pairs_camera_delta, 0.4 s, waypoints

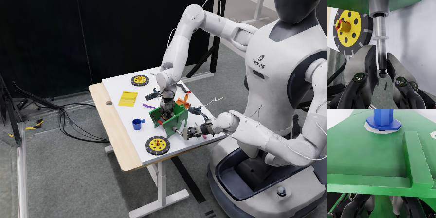R 14 47 1355, -5 79 61, 74 -38 56, 6. L 107 131 1294, -76 30 57, 63 12 77, 11. Camera 971, 0 -78 -63

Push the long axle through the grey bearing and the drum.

R: position x=+8 y=+3 z=+0 rotation rx=-0.3 ry=+0.3 rz=-1.2 grip=-6 | L: position x=-9 y=-10 z=+8 rotation rx=+0.4 ry=+0.1 rz=+0.4 grip=-11
